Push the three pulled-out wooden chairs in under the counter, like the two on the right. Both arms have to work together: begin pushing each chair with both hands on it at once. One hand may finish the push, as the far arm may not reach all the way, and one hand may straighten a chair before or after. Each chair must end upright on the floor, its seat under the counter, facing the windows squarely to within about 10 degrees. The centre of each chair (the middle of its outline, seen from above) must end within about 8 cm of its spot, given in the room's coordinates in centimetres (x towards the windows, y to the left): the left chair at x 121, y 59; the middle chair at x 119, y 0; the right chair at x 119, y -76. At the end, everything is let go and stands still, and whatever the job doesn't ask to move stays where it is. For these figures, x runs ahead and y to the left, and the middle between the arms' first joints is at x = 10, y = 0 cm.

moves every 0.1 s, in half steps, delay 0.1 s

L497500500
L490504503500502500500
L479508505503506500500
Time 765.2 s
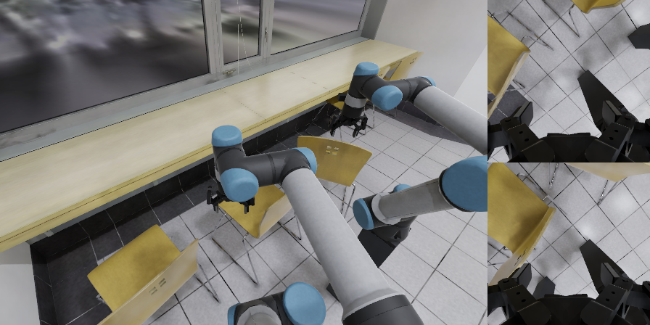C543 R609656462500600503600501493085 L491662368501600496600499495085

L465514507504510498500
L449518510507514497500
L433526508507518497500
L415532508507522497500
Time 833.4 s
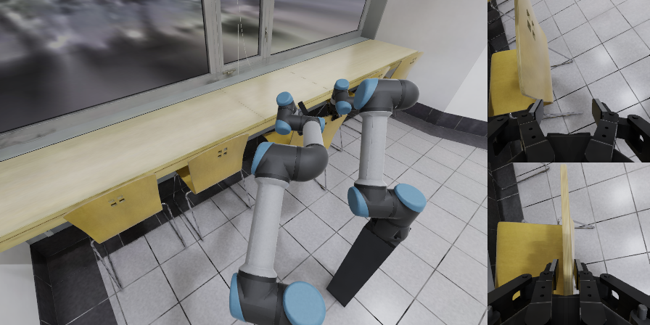C543 R648715593512594533541525412020 L582699537543584534525525406060

R479498549505496494500 L485466479
R479498549505496494500 L488474486
R479498549505496494500 L491480491
R479498549504496495500 L494484495
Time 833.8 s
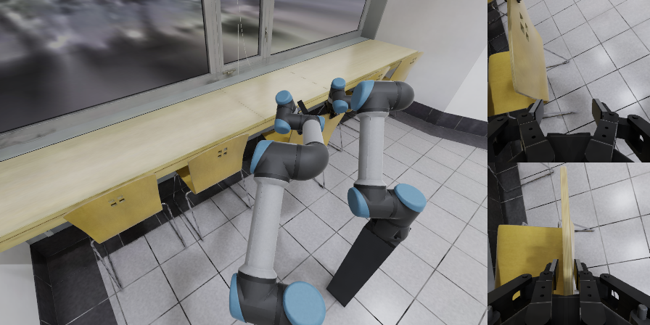C543 R646715599515593534543525413020 L580695534543584534525525406060

R481498550504496495500 L495488496
R480496552504496495500 L498492499
R480496552504496495500
R479496549504496495500
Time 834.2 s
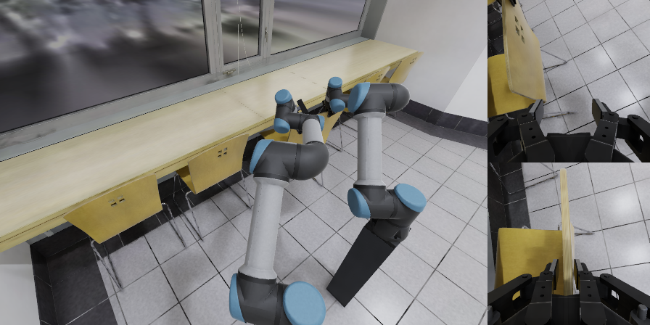C543 R645715605517592535544525414020 L579693533543584534525525406060

R479498549504496495500
R481498550504494495500
R481498550504494495500
R481498550504494495500
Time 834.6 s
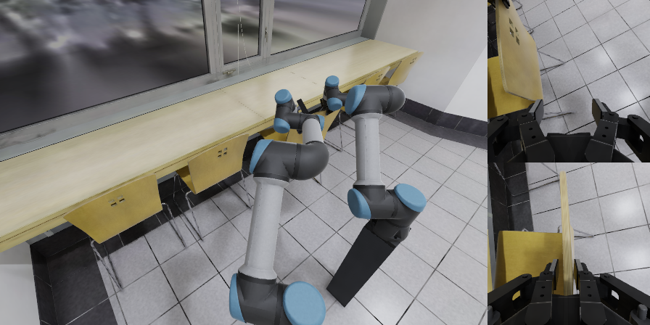C543 R643715610518591536545525415020 L579693533543584534525526407060

R481498550504494495500
R481498550504494495500
R481498550504494495500 L500504500
R481498550504494495500 L500506500
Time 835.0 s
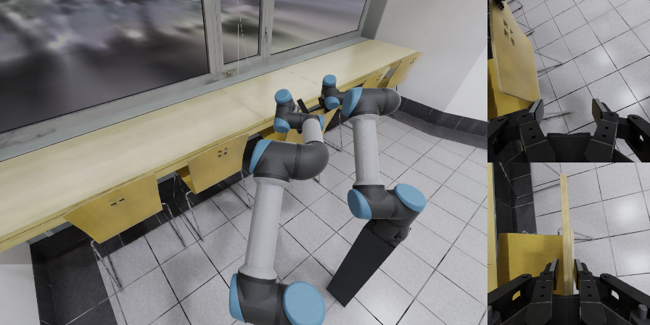C543 R642715616519590538548525416020 L579693533543583534525526407060

R481498550505494496500 L500506500
R482498549505494496500 L500504500
R484498550505494496500
R484498550504494495500
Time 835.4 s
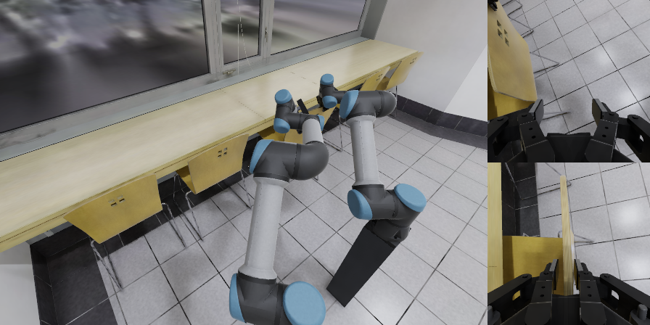C543 R640715622521589540550525417020 L579693533543584534525526407060

R483498552504494495500
R483498552504494495500
R483498552504494495500
R484498550504494495500
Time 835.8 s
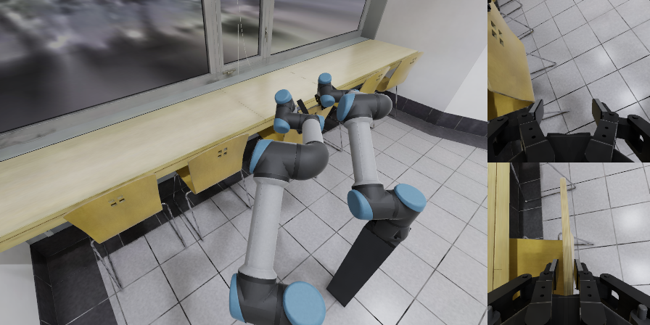C543 R639715628522588541552525418020 L579693533543584534525525406060

R485498548504494495500
R486498547505494496500
R487498545505494496500
R488498541505494496500
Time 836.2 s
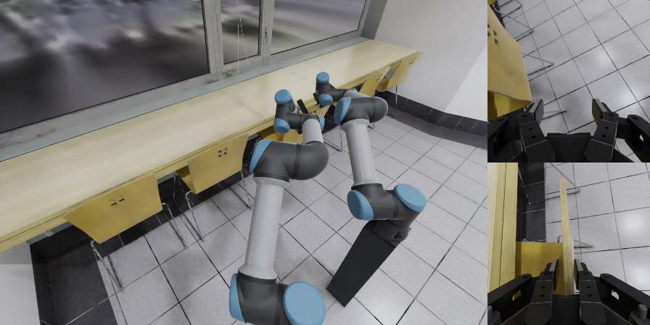C543 R638714634523587543554525420020 L579694533543584534525525406060

R488498538502494497500
R488498533502494497500
R489498532502494497500
R490500527
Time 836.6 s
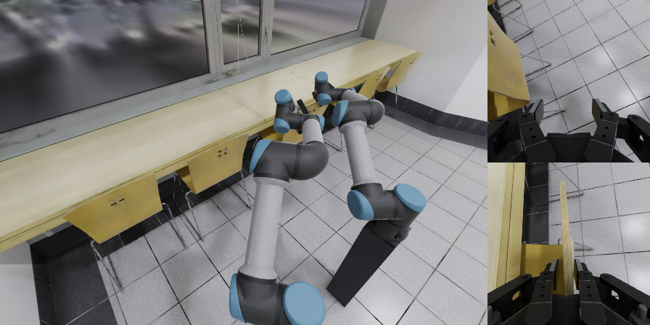C543 R638714639524586544556525421020 L579694533543584534525525406060

R490500525
R491500523
R490500520
R490500520503496500500
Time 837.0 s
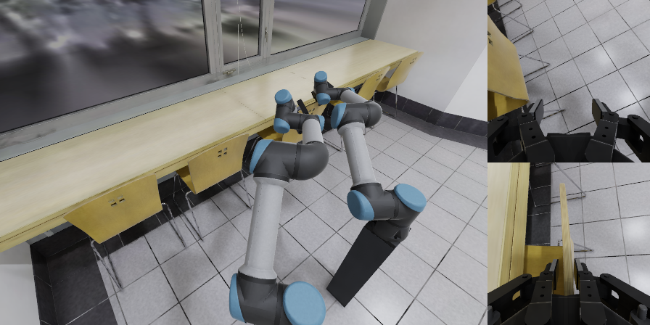C543 R638714641524586545557525422020 L579694533543584534525525406060

R490500517
R491500516
R492500514
R491500513
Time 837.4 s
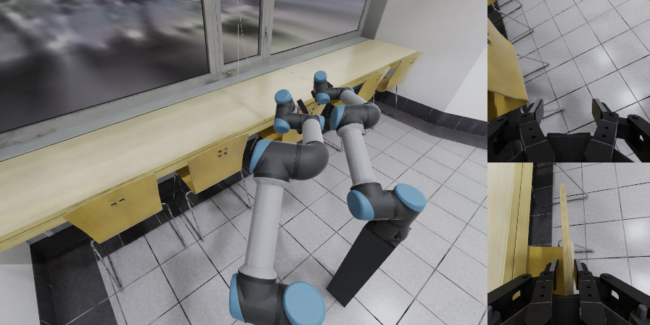C543 R637714644524586546558526423020 L579694533543584534525525406060

R492500511501496498500
R492500511
R491500509
R491500509
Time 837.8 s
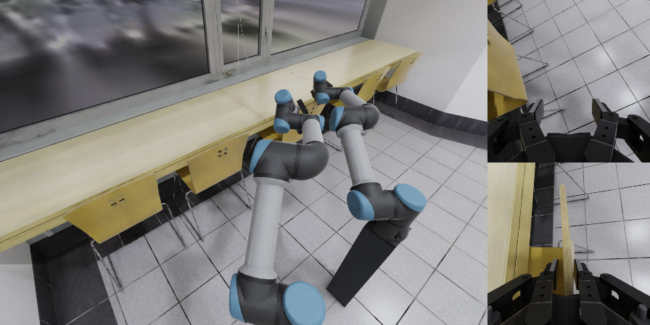C543 R637714645524585547559526423020 L579694533543584534525525406060

R491500509
R493500510
R493500510
R493500510
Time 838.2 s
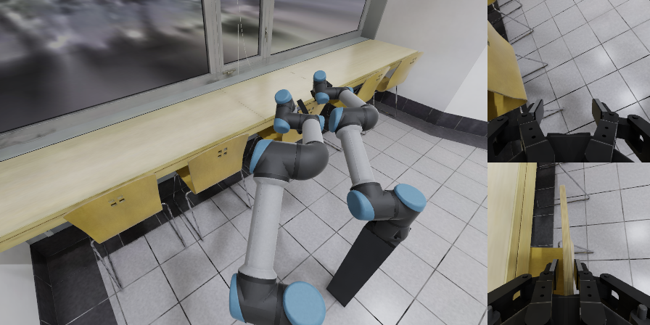C543 R637714646524585547559525423020 L579694533543584534525525406060

R493500510
R494500508
R494500508501496498500
R494500505
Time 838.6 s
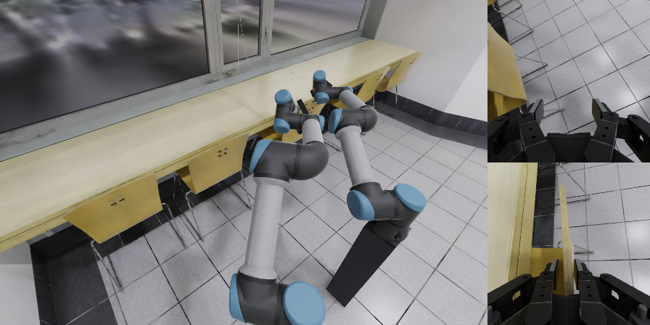C543 R637714647524585547559525423020 L579693533543584534525525406060

R494500505
R495500504
R493500503
R493500503
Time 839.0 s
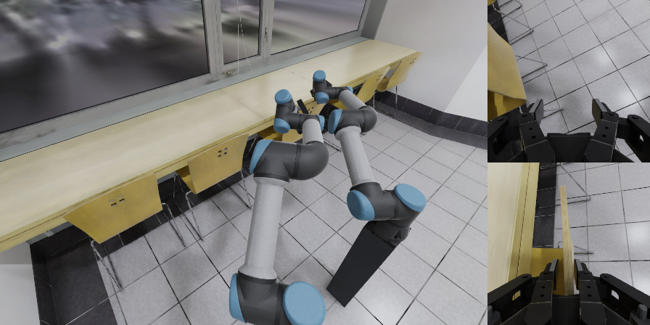C543 R637714647524585547560525424020 L579693533543584534525525406060

R493500503
R493500503
R494500501
R497496498502500501540
R500490493502500501540
R503458490502500501540
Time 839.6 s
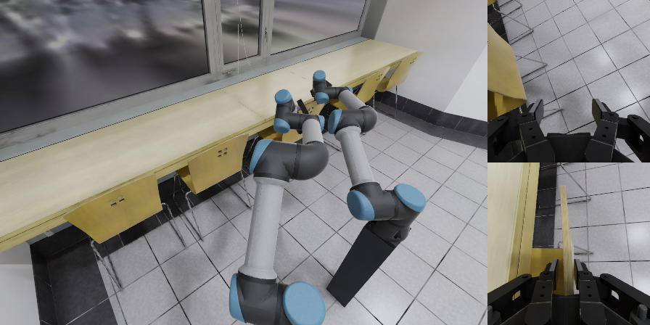C543 R637714647524585547560525424020 L579693533543584534525525406060

R507424487500500500540
R516394477500500500540
R525374469500500500536
R539364452500500500525
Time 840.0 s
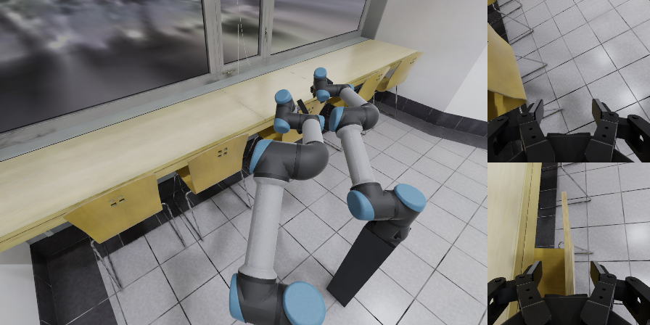C543 R637708646524585547560525424060 L579693533543584534525525406060

R550360437500500500525
R566358419500500500513
R555390434
R563390422
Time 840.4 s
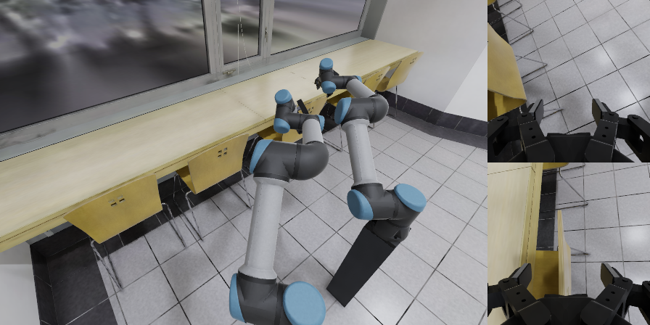C543 R642692639524585547560525424085 L579693533543584534525525406060

R549420442
R538444458
R523464475
R515478486
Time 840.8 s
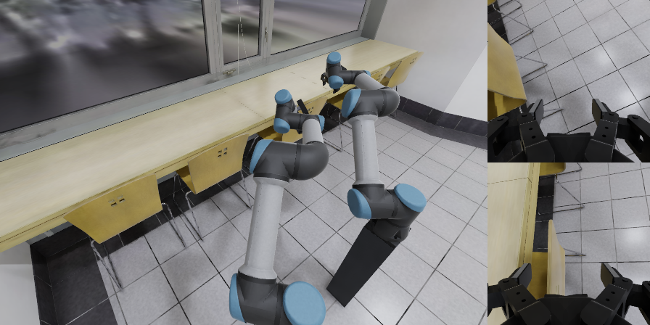C543 R648682632524585547560525424085 L579693533543584534525525406060

R509488494
R504496501
R499502504
R498504506
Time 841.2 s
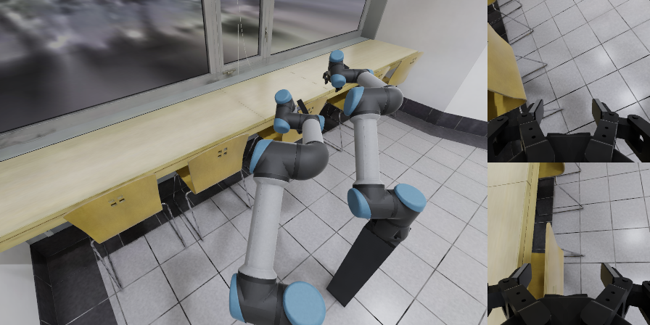C543 R649679630524585547560525424085 L579693533543584534525525406060

R496506505
R496506505
R495508504
R496508502
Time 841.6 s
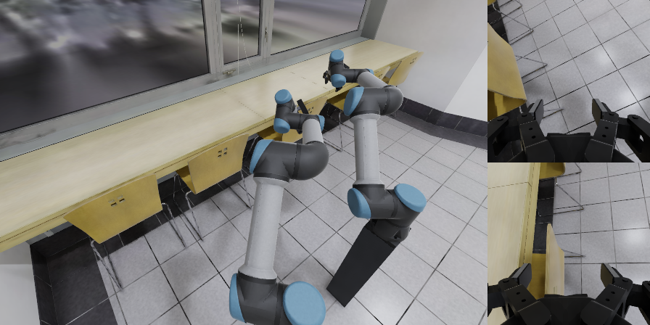C543 R650679631524585548560526424085 L579693533543584534525525407060

R497508500
R496506499
R497502498
hold
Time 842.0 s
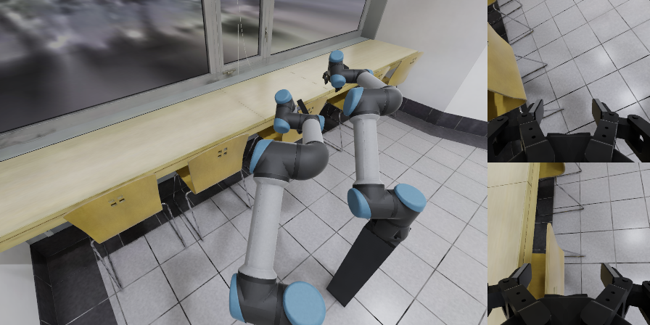C543 R649680631524585547560526424085 L579693533543584534525525407060

hold
hold
hold
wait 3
R500496500
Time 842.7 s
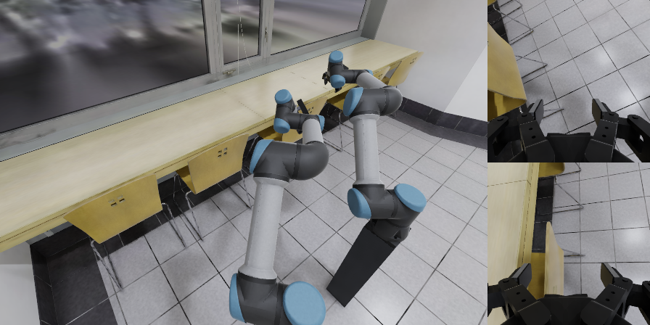C543 R649680631524585547560525424085 L579693533543584534525525407060

R502496501
hold
hold
hold
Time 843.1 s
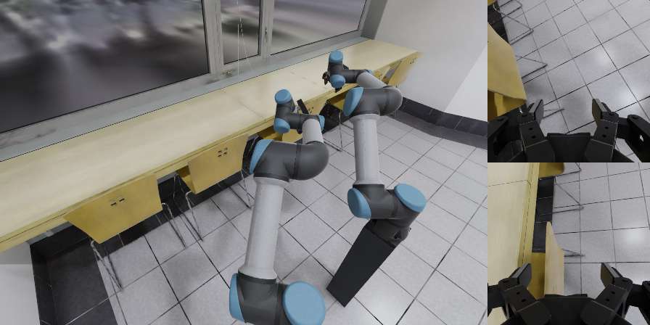C543 R649680631524585547560525424085 L579693533543584534525525407060

hold
hold
hold
hold
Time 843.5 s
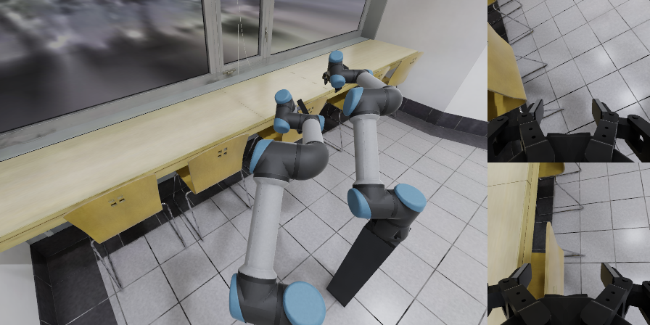C543 R649680631524585547560525424085 L579693533543584534525525407060

hold
hold
hold
hold
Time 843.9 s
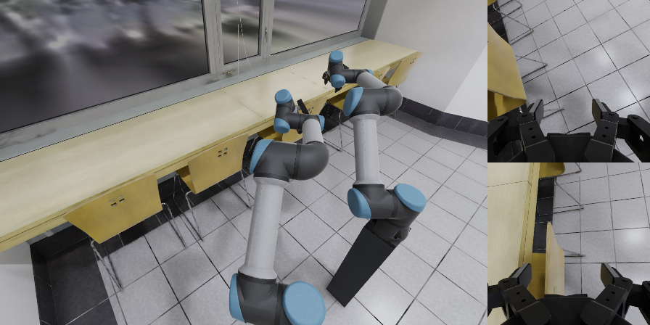C543 R649680631524585547560525424085 L579693533543584534525525407060

done
